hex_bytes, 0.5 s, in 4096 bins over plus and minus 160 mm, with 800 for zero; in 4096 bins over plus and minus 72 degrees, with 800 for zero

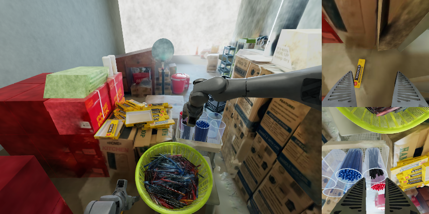R 171 480 663, 6 81 58, -97 -10 23, 53. L -204 853 390, 0 86 50, 100 0 0, 119. Base. Camera 670, -1 51 86, 100 1 0

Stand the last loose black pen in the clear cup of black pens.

8177FA6AA8048027FD844800800800800800800031800800800
